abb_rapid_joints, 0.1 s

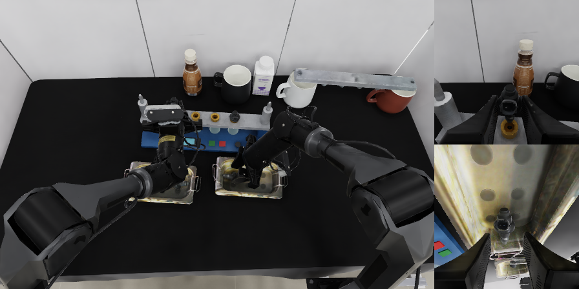R joints 17 107 -66 36 54 93, 308 -96 47, -6 49 -87, -99 10 12, 38. L joints -44 114 -66 -60 -49 41, 466 56 136, 97 -4 -22, -4 -100 -1, 27. Camera -1 -10 755, 49 -5 -87, -7 -100 2
T_ROB_R: MoveAbsJ [17.3,106.6,-66.3,36.2,53.6,93.5], vmax, fine, tool0;
T_ROB_R: g_MoveTo 38.4;
T_ROB_L: MoveAbsJ [-44.4,114.2,-65.9,-60.3,-48.9,40.9], vmax, fine, tool0;
T_ROB_L: g_MoveTo 27.0;

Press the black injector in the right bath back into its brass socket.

T_ROB_R: MoveAbsJ [15.9,109.0,-63.0,42.5,50.4,86.1], vmax, fine, tool0;
T_ROB_R: g_MoveTo 39.5;
T_ROB_L: MoveAbsJ [-44.6,115.1,-65.7,-60.9,-49.1,40.8], vmax, fine, tool0;
T_ROB_L: g_MoveTo 0.0;
